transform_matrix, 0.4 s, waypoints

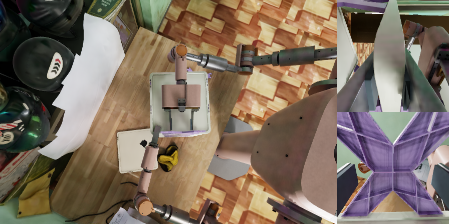R 389 88 606, -43 89 -13, 90 43 0, 70. L 473 132 517, 20 -98 0, 0 0 100, 15. Camera 406 157 1360, 7 -13 -99, -90 -43 -1
right matrix: -0.055 0.902 -0.429 0.389 0.113 0.432 0.895 0.088 0.992 0.000 -0.126 0.606; gripper: 0.070
left matrix: 0.980 0.001 0.197 0.473 0.197 0.001 -0.980 0.132 -0.001 1.000 0.000 0.517; gripper: 0.015

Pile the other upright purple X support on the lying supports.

right matrix: -0.057 0.899 -0.434 0.379 0.125 0.438 0.890 0.103 0.991 -0.003 -0.137 0.600; gripper: 0.029
left matrix: 0.981 0.001 0.196 0.473 0.196 0.001 -0.981 0.132 -0.001 1.000 0.001 0.517; gripper: 0.000
